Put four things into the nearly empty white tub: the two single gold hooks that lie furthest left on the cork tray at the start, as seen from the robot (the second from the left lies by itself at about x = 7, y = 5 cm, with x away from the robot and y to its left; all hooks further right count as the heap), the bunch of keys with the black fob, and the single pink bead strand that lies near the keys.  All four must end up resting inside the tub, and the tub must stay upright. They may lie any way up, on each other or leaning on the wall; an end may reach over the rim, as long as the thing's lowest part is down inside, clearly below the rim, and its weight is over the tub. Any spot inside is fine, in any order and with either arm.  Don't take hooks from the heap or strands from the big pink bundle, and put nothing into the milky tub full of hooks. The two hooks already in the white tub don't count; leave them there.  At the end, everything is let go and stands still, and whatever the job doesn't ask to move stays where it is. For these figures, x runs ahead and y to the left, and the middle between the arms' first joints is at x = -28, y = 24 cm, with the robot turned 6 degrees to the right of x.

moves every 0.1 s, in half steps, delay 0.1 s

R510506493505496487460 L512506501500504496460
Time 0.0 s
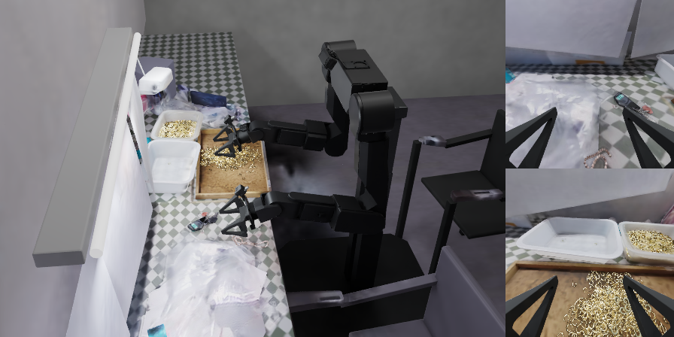C534 R462781701408537490489499599099e580779724 L474777584406532489489502599099e595779587

R521510488508492474460 L522508501500506491460
R521500479510488474460 L532514499501508488460
R520492480512486477467 L536510497500508489469
R515488480512486477484 L532504494499506492485
R517492479511488475495 L533502496501508493500
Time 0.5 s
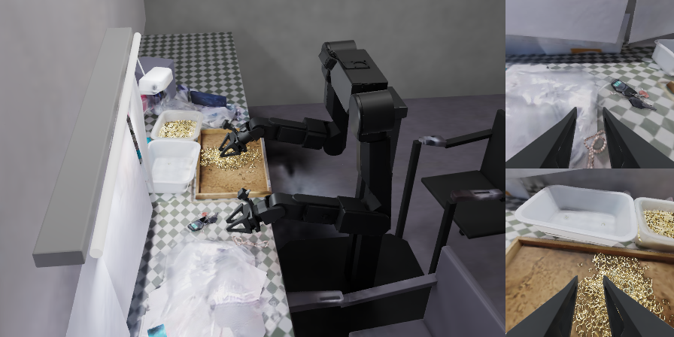C534 R468787698422561488481495598035e578779726 L479782585410543494495502600036e599778584

R516492477509488476500 L533504496500508491500
R516494477509486476500 L533506492498506490500
R515496480511486475500 L532504494500506491500
R516498482510488474500 L533504496500508491500
R516498477510488474500 L535506495500508491500
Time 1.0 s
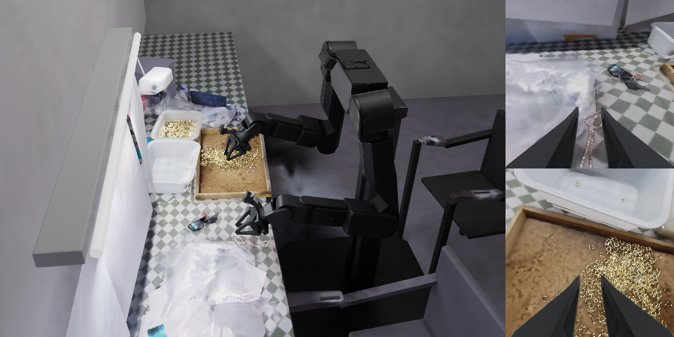C534 R474789694443581488470493595032e570778728 L487786585415552501502501600033e604776580

R517500479510488474500 L532506494500508491500
R518502477508486474500 L533506496500506489500
R518506481509486472500e387422638 L531504497500506489500
R518510481511488471500e326356698 L530502498499510494500
R520516515531480471500e311330676 L529502496498512496500
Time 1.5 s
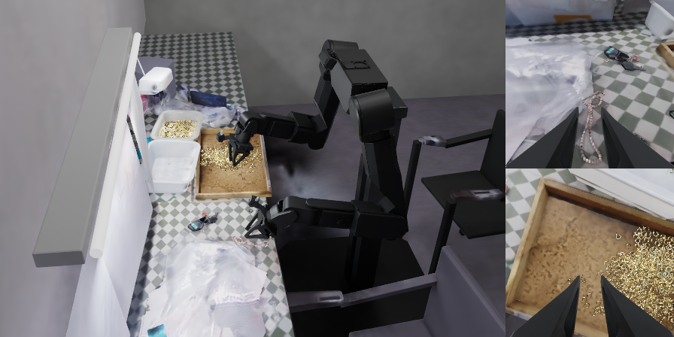C534 R480789685467593484460501592032e557773734 L495791586421561507509500600033e609774575

R516514512521486479500e376380590 L521500493499506498500
R518516496516488482500 L515498495500506500500
R526518489510492478500 L515496500500508500500
R518514492509492481500 L519500494497508499500
R499500507508496492500 L514498496
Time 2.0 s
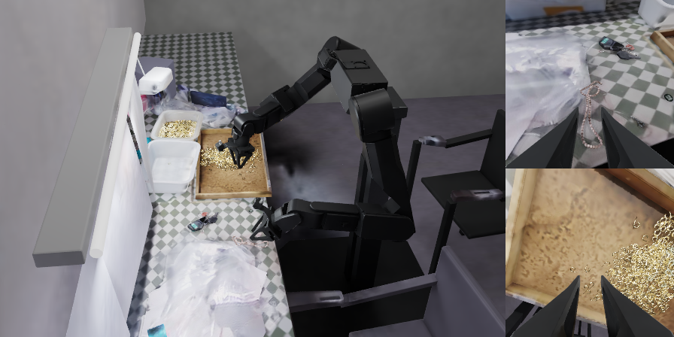C534 R485792683487599493450499587032e529749754 L499793585424564512516500599033e613771571

R501504508508498492500e466460507 L510496498500504500500
R514510502507496486500e461458500 L510496498502506499500
R505506502510494489500 L514498496500508500500
R503504503508496488500 L516502493499506498500
R507508501506498489500 L514502496
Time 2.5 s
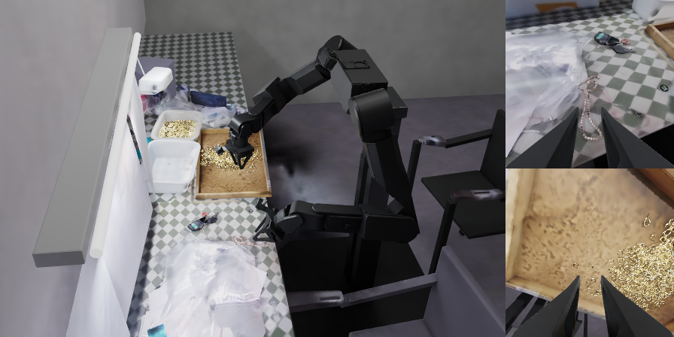C534 R487792682497600498446500584032e520740754 L502794586426565516521500598033e614769568

R500504504e480476500 L506498495
R498502505e488482503 L503496497
R499502507 L502496495
R500502509 L502496495
R500502509 L502496495
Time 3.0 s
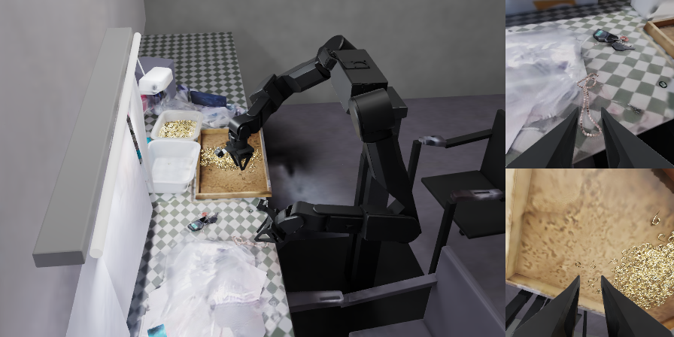C534 R488792682501600500445501584032e516737753 L503794585426566517522500598033e615769567

R501502506 L503496497
hold
L501496502
L498496501
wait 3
R500506500500514500494 L492504501498502501500
R498512501498526501494 L483508501
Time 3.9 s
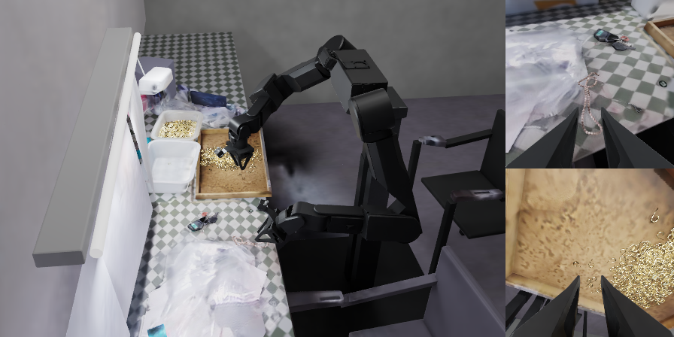C534 R488793683501600500448500585031e516737753 L503794585426565517522500597033e615768567

R500516496498530501500 L478516499500502500500
R504520494500530500500e488500483 L471518500500504500500
R503520488497530499500e482496480 L470522500
R503516492502526499500 L470522500
R501516488500516500500 L473524503
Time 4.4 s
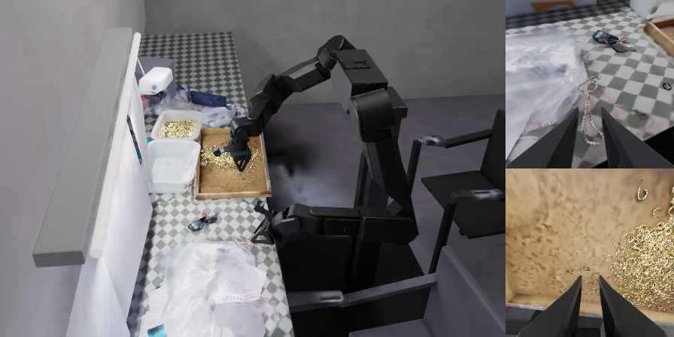C534 R487796685501600501474499597026e515737751 L500795585426565519524500597033e613769566

R502518486 L477526503
R502518490e486488493 L482526504
R506518493e482482495 L485520505
R502512499 L487520506
R494506496 L488520508
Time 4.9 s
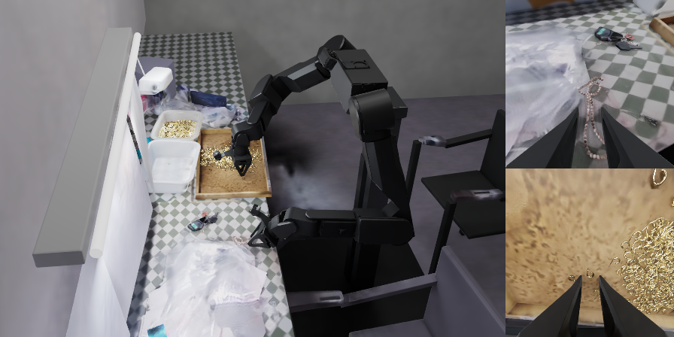C534 R488800683501600500478500598026e513736749 L497799585426565518524500597033e610770566

R498512496 L490524507
R502514495e491490495 L490522507
R502510495e489488496 L490518507
R504506498 L491512509
R503504497 L491510509
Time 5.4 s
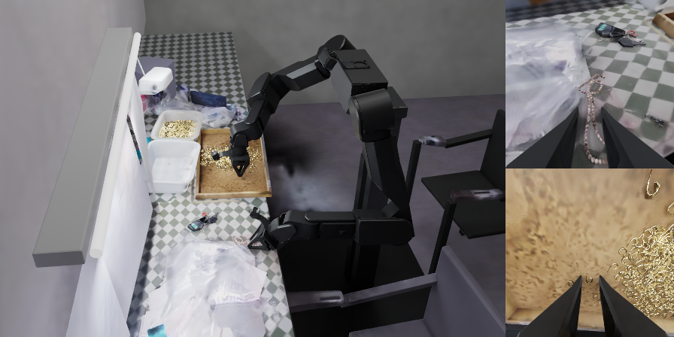C534 R487801683500600500479500598026e511734749 L497801584426565518524500597033e610770566

R503504497 L489510509
R503504497 L489510509
R502504499 L491510509
R502502499 L494510507
R504502498 L500510504
R504502498 L499510503
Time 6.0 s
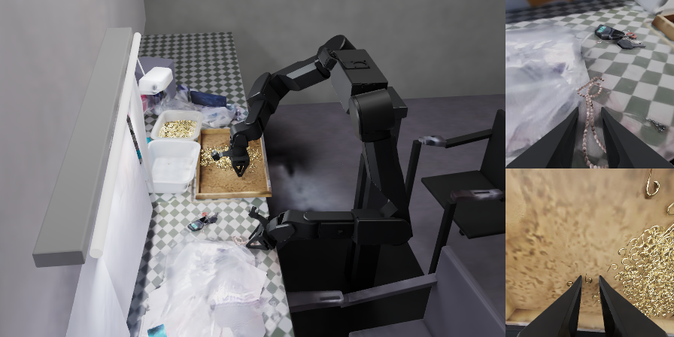C534 R487801684500600500479500598026e511734749 L496801585426564519524500597033e609770566

R504502498 L499508503
L501508502
L501508502
L501508502
R502502499 L503508501
L503508501
L503508501
L503508501
R502502499499498498475 L503508501499502498467
R502502499499498498475 L503508501499502498467
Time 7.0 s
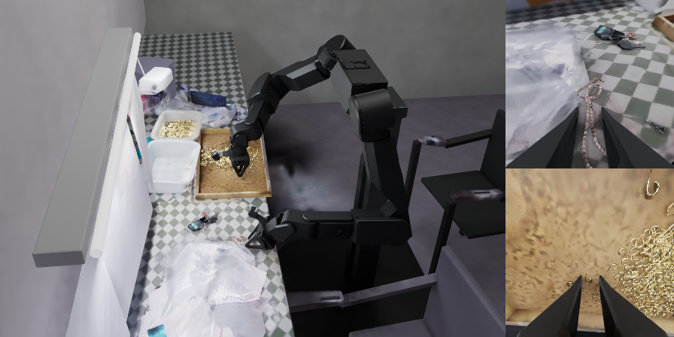C534 R487801684500600500479500598020e511734749 L495801586426564519526500597027e608770566

R503502501499500498488 L503508492499498498481
R501502502500502500492 L502508486498496496492
R501502502500500500492 L502508486498496496492
R502502499500500500492 L502508486499496498492
L503508488
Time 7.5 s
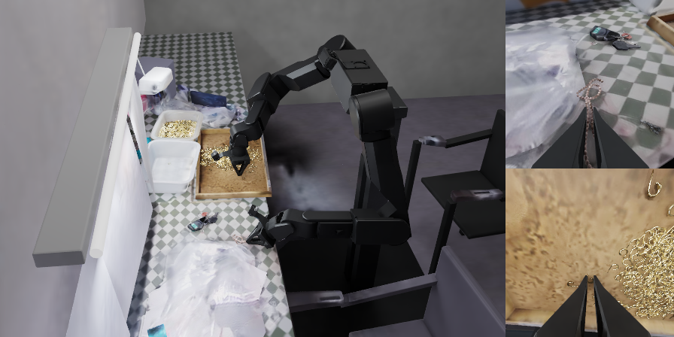C534 R487801683500600500478500598010e511734749 L495801588426564521527500596010e608771567

L504508489
L504508489
L504508489
L504508489
L504508489
L504508489
L506508489
L504508489
L503506488
L503508488
L504508489
L504508489
R493472499 L497464497498502496492
R482442499499498498492 L488420508498504496492
R461418496 L468388527498510501492
R440402494497496508492e455414503 L448364545498514510492
